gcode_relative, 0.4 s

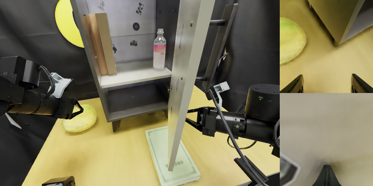R 193 -72 320, 41 89 -21, 71 -46 -53, 0. L 212 319 302, 67 -10 -74, -14 -99 0, 56. Camera -77 15 581, 82 13 -56, 13 -99 -5

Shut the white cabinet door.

T1 G91 G1 X10.3 Y51.7 Z-3.0 A0.7 B2.2 C-4.2 S0.0
T2 G91 G1 X0.0 Y0.0 Z0.3 A0.0 B0.0 C0.0 S55.8
